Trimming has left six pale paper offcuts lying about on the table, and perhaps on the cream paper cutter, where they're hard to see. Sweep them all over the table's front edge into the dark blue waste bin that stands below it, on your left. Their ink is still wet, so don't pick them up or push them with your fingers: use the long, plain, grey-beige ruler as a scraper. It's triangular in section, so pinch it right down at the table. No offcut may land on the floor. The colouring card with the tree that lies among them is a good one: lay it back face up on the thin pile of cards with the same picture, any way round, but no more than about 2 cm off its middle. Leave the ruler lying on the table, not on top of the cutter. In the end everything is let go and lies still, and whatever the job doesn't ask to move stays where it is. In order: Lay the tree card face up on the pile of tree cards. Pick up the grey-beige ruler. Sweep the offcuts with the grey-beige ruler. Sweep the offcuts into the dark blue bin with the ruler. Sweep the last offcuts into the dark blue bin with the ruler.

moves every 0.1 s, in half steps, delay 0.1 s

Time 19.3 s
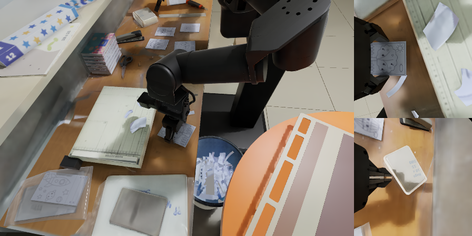C556 R449644569450587501508503600006e552585575 L486651335502600501546498589092e546552325

R493516496 L501498574502490501490
R495510497 L496496547502494501490
R495510497 L496496547502494501490
R494514500 L502498562502490499490
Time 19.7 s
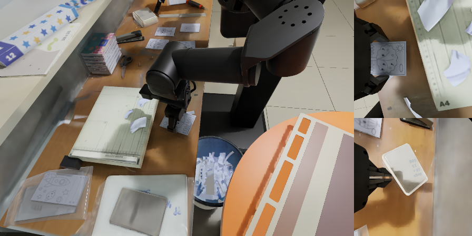C556 R448646569450587502508503600006e552586574 L487651346502600503539497592092e545555325

R495518497 L502500572504490499490e475498498
R497510497 L497500544502492501490e481490497
R503506497 L505500542502492499490
R508508498 L504500561502490499490
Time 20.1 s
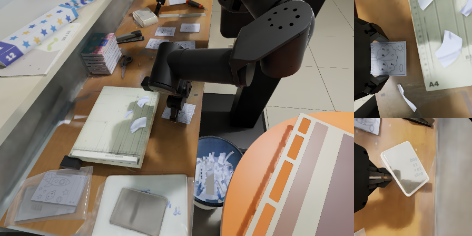C556 R448649569450587502508503600006e552587574 L487651358502600504532495595092e542556325

R512510497 L507502573502490499490
R508504500 L506502546
R520500499 L508500547503494497490
R537500499 L504500563504490499490
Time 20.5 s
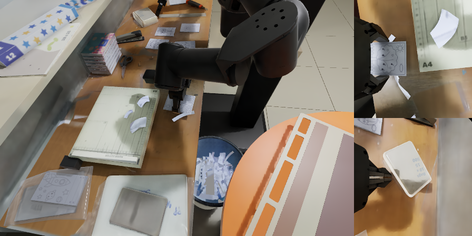C556 R450651569450587501508503600006e554587574 L488651370502600506526494596092e538555325

R547502496 L509502574504490499490
R532502498 L508500547
R538502496 L508500547502494499490
R551500497502502499500 L506500562502490499490
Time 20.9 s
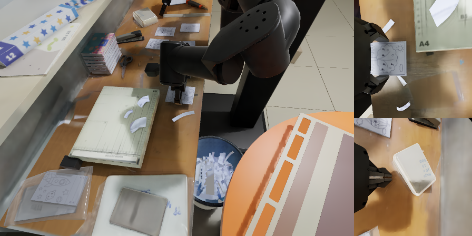C556 R457651568450586501508503600006e562585575 L489651381502600508519492598092e533555325

R561502496 L512500576503490497490
R540502496 L508500547502494499490
R540502496e540504487 L510502547502494499490
R550500495502500499500e553506482 L506502561502490499490
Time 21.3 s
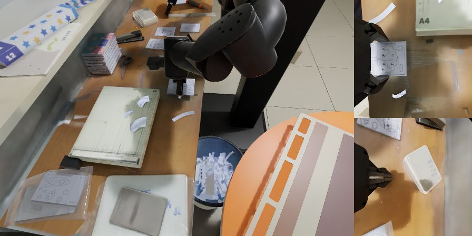C556 R467650568450587503509502600006e571583574 L490651393501600509512491599092e525555326

R562502494 L511500574504490499490
R542502495 L510500547
R536502497 L512500546501496498490
R538498496502502501500 L506500562502490499490
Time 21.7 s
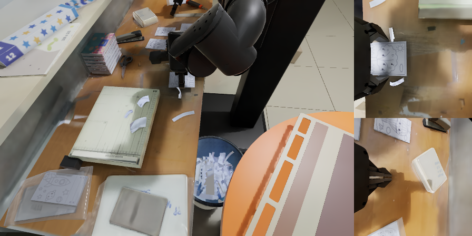C556 R476651567451587503509501600006e580583571 L492651405500599511505489599092e515555328

R548502495 L512500576504490499490
R532502498 L513502548
R522496498 L512500546502496499490e437502535
R518490497 L506500562502490501490e422510550
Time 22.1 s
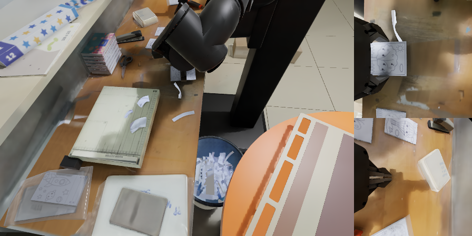C556 R483651566450587505510500600006e587582568 L493651417500599513498487599092e501556335

R520490499 L509498574502492499490
R515494500 L509500549
R520488499499500496500 L507498550504494499490
R530482496498500492500 L506500562502488501490
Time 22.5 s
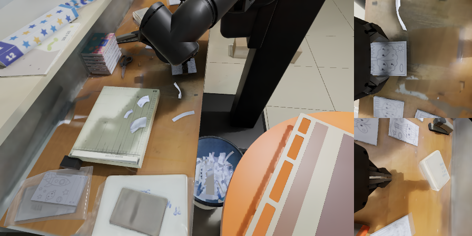C556 R487649566451587504509500600006e590581567 L494651428499599514491486599092e488560345

R531476500500500492500 L512498576504490501490
R519484501 L511498551504496499490
R535488499500500492510 L508498547502494499490
R563490496498500484510 L505500557502490501490
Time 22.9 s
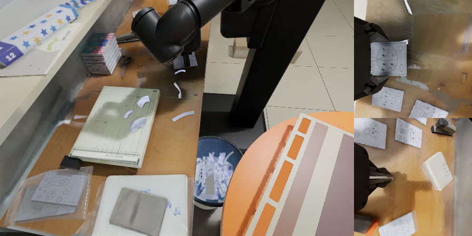C556 R492645565456590504509501600007e592579567 L495651440498599515485485598092e480566356

R560488499500500485507 L507500558504494501490
R560494499501500487508 L503500536502496499490
R567502495500500485507 L501500527500496500490
R569504494498500484505e530452502 L499500521500496500490
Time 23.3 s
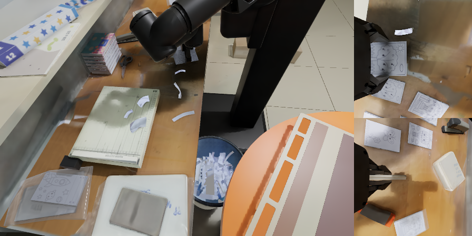C556 R505644564466594503509500600019e597575565 L497651448497599516480483597092e476572365

R567502495498500484508e528440505 L499500513e502514508
R576504497499498482507 L497500505
R571504496500500484500 L497502503
R569504494500500484507e524454496 L494500502
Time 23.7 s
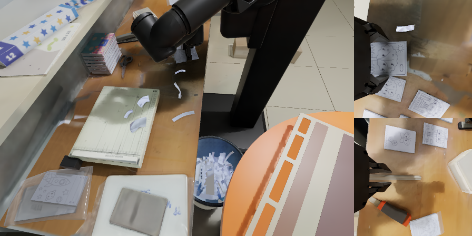C556 R519645563477597501509500600027e602567564 L497651451497599516479483596092e475574367

R573502493500500484507e522442498 L496500501
R573504493499498482500
R563504496498500484507
R553502496499500488506
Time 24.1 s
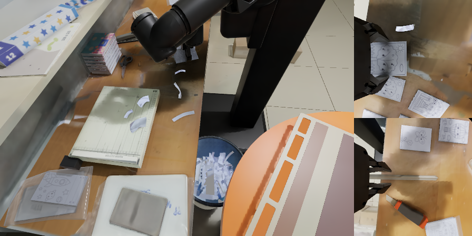C556 R533645562488599501508500600034e607559563 L497651451497599516479483596092e475574367

R545500496499500490500e510452499
R536500497500500492500e503448505
R532502498500498492500
R522500496
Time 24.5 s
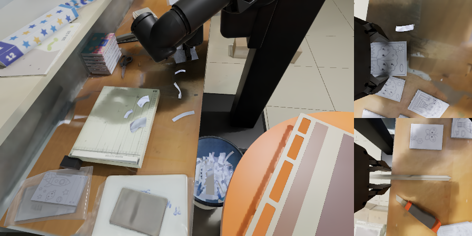C556 R541646561495600500508500600039e608552563 L497651451497599516479483596092e475574367

R516500500499500496500
R516500500e497472505
R515500500e496468507
R516500500501498496500
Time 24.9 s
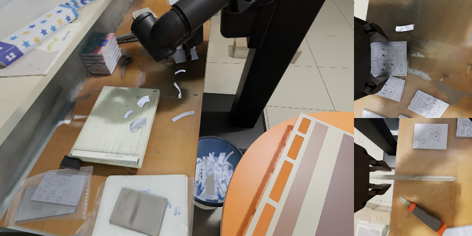C556 R545646561497600499509501600039e609549563 L497651451497599516479483596092e475574367

R514500498
R512500499501500496500
R510500499
hold
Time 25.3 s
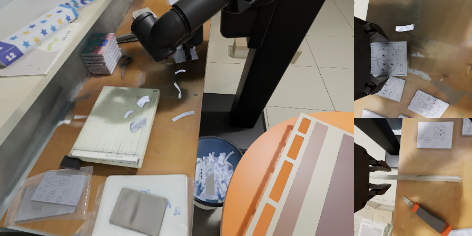C556 R547646561500600500508500600039e609546563 L497651451497599516479483596092e475574367

Re497490503
Re497490503
hold
hold
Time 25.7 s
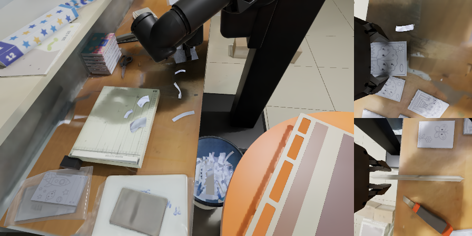C556 R548646561500600500508500600039e608545563 L497651451497599516479483596092e475574368

hold
R501508502 L500500515500504500490
R503516503500504500500 L499500529500508500490
R504526501 L500500554498514501490
R503532503500504500500 L500500568498518501490
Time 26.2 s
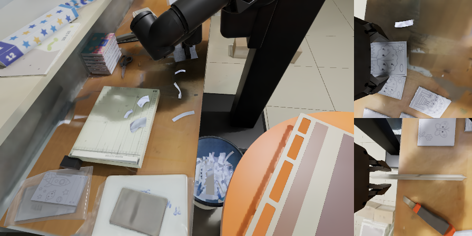C556 R548648561500600500510500600039e608546563 L497651455498599516483484597092e474575372

R504530501 L499498566498516501490
R504524499 L498500565498516501490
R499520498 L498502571498518501490
R498518499 L496500569496518501490
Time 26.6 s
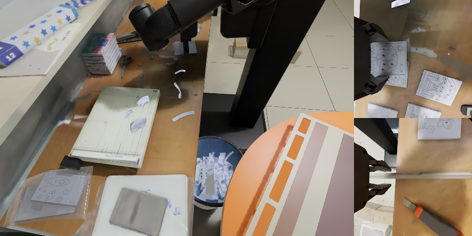C556 R549654562500600500511500599039e607548564 L497652468500599514495486599092e470576385

R500512500498502501478 L495506559494514502490e487492570
R500506500500502500478 L497514550492512502490
R498500501501500502474 L497520528492508502505
R498496499501500502485 L498522509492502500500
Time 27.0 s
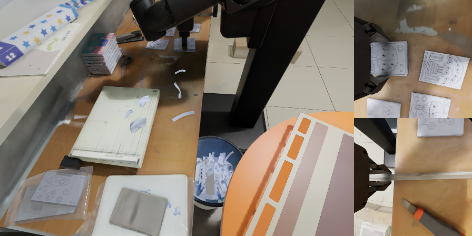C556 R549656562500600500511500599020e607548565 L496654479500600509505491599092e468576398

R499476498500500500481 L500516500494500500514
R501458498500500500481 L504510499
R491454482498502501481 L503500497500500500508
R482456461 L503492497504500499500
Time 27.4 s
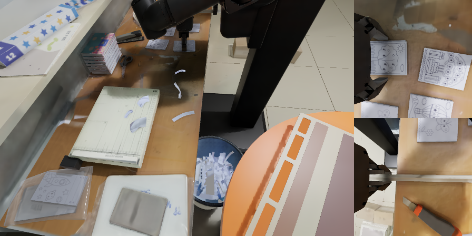C556 R548650561500600499512501599020e608547564 L496656480500600506505494600104e468576401

R472472448496502501490 L505486486508500498500
R468490440495502503490 L504486474510498499500
R470498433494502502490 L506486469508498500500
R482498455 L506492478
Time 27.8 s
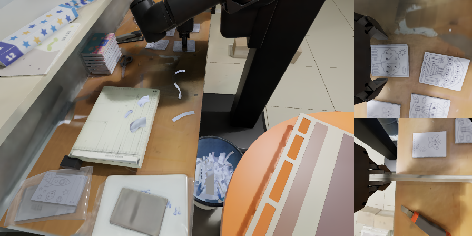C556 R543645550499600496515504599020e606547566 L497654477501599511504489599104e468576395

R482498455496500501490 L507494465504498501500
R474498443496504501490 L508496446506494500500
R470498427492504500490 L513498430504494499500
R481500453494500502490e479518514 L509498454
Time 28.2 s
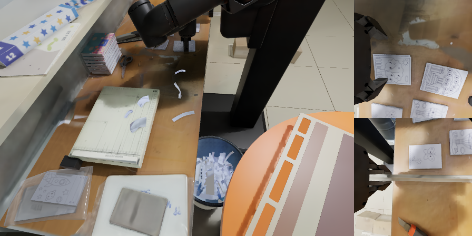C556 R538645539499600494517506598020e600549570 L498653468500599515501485599104e469575386

R482498455494500502490e479520514 L511498454502498499494
R474498443496504501490 L510496444502498499494
R471496429494502502490 L514498428499496498500
R485498450494500500490 L509496456
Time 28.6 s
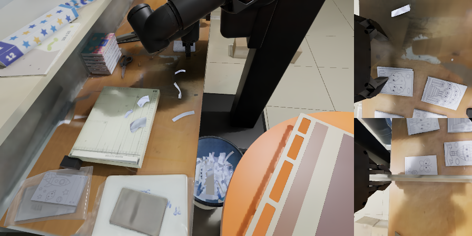C556 R533645529498600491519510598020e593552575 L500652457500599516499484599099e471573375

R483498453494500500490 L509494456500500500482
R476498440496504501490 L507490448500504500482
R475496428494502502490 L512490435498504499487
R489498451 L506492459
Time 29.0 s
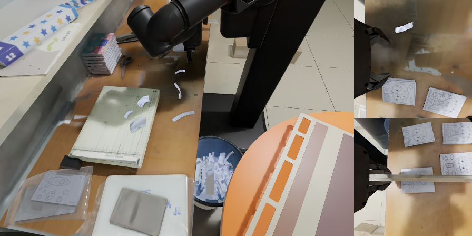C556 R528644518496599487521513597020e581554580 L502651447500599516500484599081e475569365

R492500453496498499490 L508492459500502500479
R486500440 L508488450500504500479
R489500426496496499490 L508488438498504499486
R499500451498496499490 L504492462
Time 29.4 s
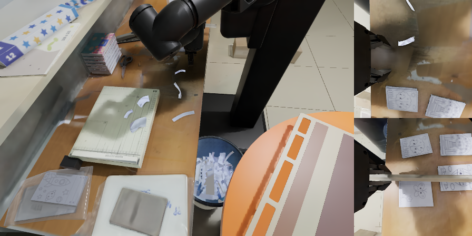C556 R523644506495599484522516596020e559553585 L503649437500599516502484599061e480564354

R506502453497494497490e369496483 L505492465500502500481e538486455
R500504438 L507490457500504500481e551482443
R499502426498494499490 L508490446498502499487
R507502447 L503492466
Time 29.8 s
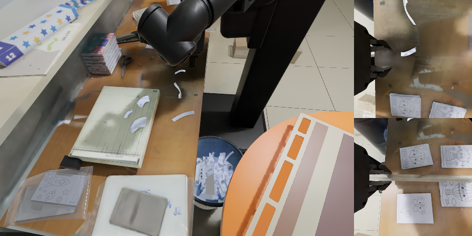C556 R521645495495598483520518596020e529553581 L504648428501599515505485599043e488560344

R503502448 L503494481500500500492
R496504437498498499490e435554451 L504494484500502500492
R494502423496496499490e435562441 L504494482500502500495
R499502451 L501494489
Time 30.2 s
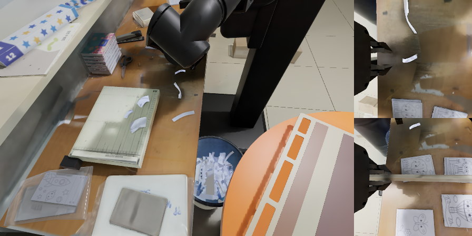C556 R520645483496598482518519597020e513561572 L505647423501599514506486599035e494557339

R499502449496496499490 L501496498
R494504439
R491502426
R497502449498498501490
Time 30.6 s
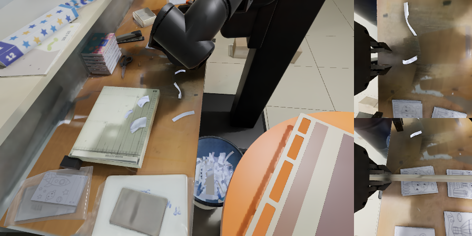C556 R519645472496598480516520597020e504569561 L505647422501599513506487599034e496557337

R495504450496498501490 Le509504496
R492508438498498499490 Le511506495
R494506438
R495514458
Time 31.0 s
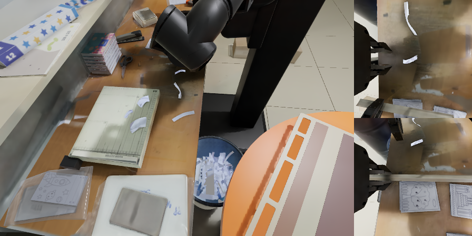C556 R517646460497598479515522597020e497576550 L505646422501599514506486599034e497557337

R499524473498500501490
R501526487
R503524497
R502514499499500498509
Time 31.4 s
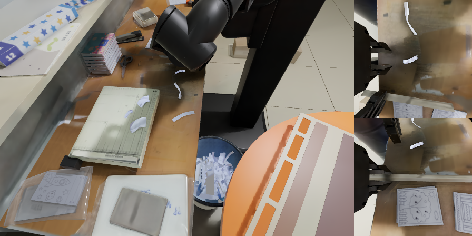C556 R516651455496597478514523596020e496579545 L505646422501599514506486599034e497557337

R504506499
R502500499500500500514
R502498501500500500513
R501480504502500499511
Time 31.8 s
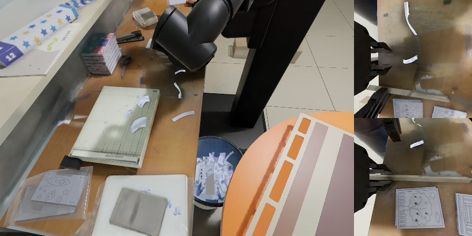C556 R517652455496597477514523596027e496579545 L505646422501599514506486599034e497557337

R500462506e488476501
R489458528 L504500509
R480462551502500501500 L508502521
R485476543 L510500520
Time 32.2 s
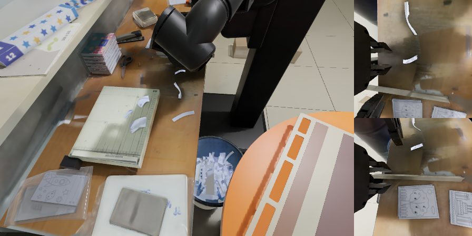C556 R516645459497598478513522597034e496574549 L505647423500599514505486599034e496558338

R483484544503502503500 L515500531498504499500
R480488559 L519500547496506499500
R477490570505502503500 L526500557500508500500
R484492548 L518500539e470532541
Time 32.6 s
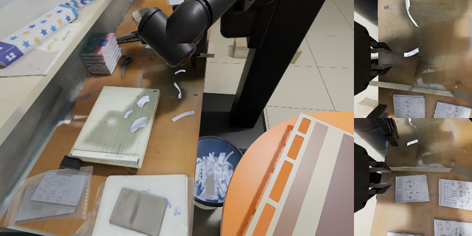C556 R512642470495598480513520597034e501565560 L507647430500599511507489599034e486563347

R486492547 L519500540499504498500
R481490561502500501500 L521500555496504499500
R473488571505504503500 L526500566498506501500
R483492546 L518502545
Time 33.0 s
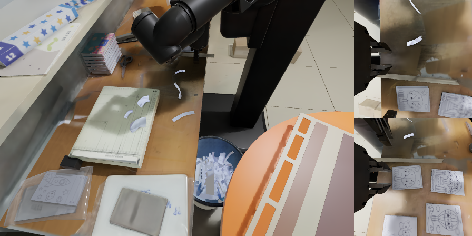C556 R508640481494598482513519597034e509557570 L511647440501600510510490599034e478570360

R483492546505502503500 L517502539499504498500
R481490561 L516502545496504499500e468514583
R473488571505502503500e584474544 L519500555e466512598
R479492547 L512500536
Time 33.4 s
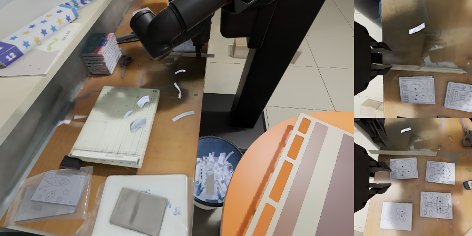C556 R505638492493599485512516598034e521550578 L515647449502600508512492599034e473576374

R479492545 L506500521499504502500
R479490559502502501500 L505502517
R470488574505504505500 L508500521e484488548
R481492546 L506500513e483478544
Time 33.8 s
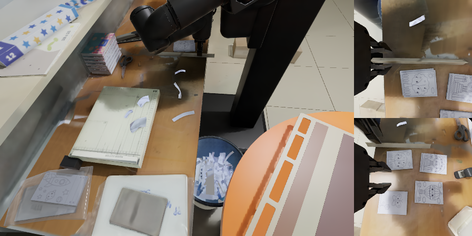C556 R501636503491599487512514598034e534548583 L516648454501600507514493599034e470576383

R484494540 L500498506
R487494543502502501500
R481492546503504503500
R485494537 Le490480517
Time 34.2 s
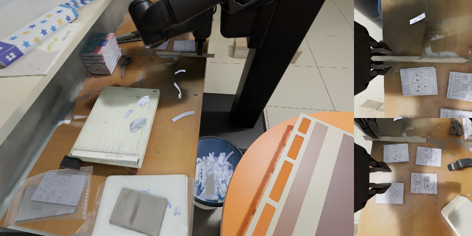C556 R498635512490599489513513598034e544547586 L516647455501600507514493599034e468574388

R485494531 Le489476521
R491496521502502501500
R492496517
R495498514
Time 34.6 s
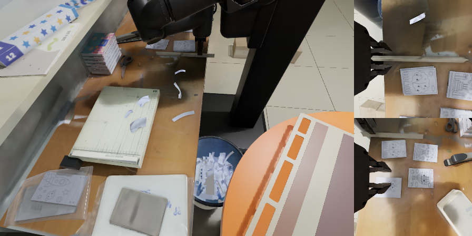C556 R496634518489599490513512598034e549547586 L516647455501600507514493599034e467572390

R493498514
R495498514 Le493484514
R493498514 Le493484512
R493498512
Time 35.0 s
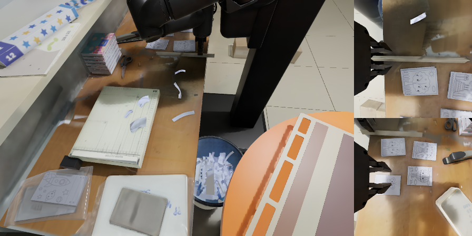C556 R495634520489599490513511599034e550548586 L517647455501600507514493599034e466571391

R496498509
R499498504
hold
hold
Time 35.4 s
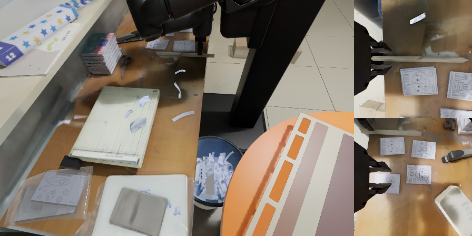C556 R494633522488599490513511599034e551548586 L516647455501600507514493599034e466570392

hold
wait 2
L500508500498498499500
L500516500498494499500
L498524501498488501491
